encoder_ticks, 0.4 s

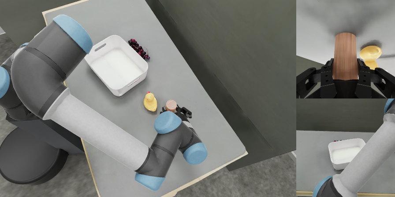R joints -212 -40 69 -75 -52 33, 669 -77 61, -13 81 -57, -99 -16 0, 42. Camera 545 -424 858, 3 45 -89, 100 -6 0
-362,1590,2829,1193,1461,2429,42

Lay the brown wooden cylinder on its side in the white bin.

-343,1403,2987,1025,1431,2627,2
